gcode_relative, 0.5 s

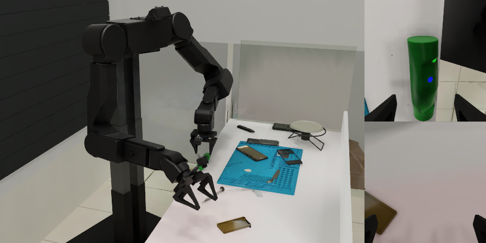R 607 -275 123, 84 -8 -53, 0 -99 15, 99. L 318 146 60, 0 0 -100, -95 -32 0, 60. Base. Camera 1217 -1218 797, -56 75 -34, 80 60 0

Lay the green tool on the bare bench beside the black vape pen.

T2 G91 G1 X4.2 Y2.3 Z-15.8 A-0.9 B-0.8 C-0.6 S60.7
